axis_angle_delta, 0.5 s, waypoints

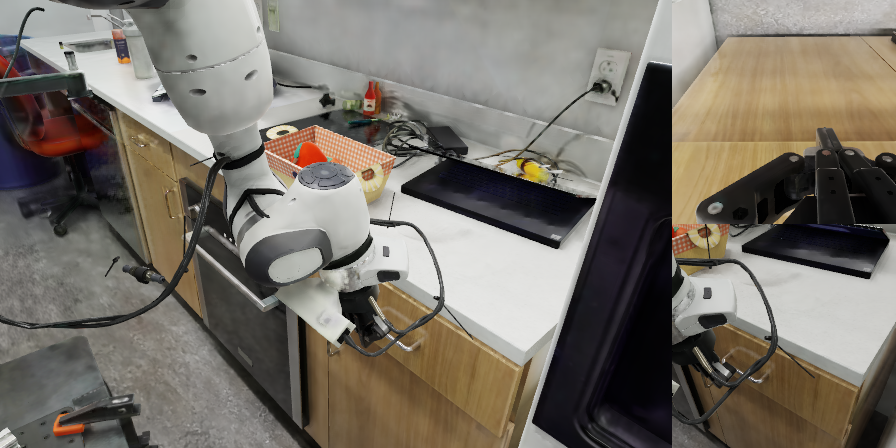R 580 8 109, 25 2 -97, -8 100 0, 0. Camera 179 -447 695, 51 69 -51, 81 -59 0

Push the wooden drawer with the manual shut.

position: 0.4 0.0 0.0; rotation: 0.11 -0.99 0.01 0.4; gripper: 0.0
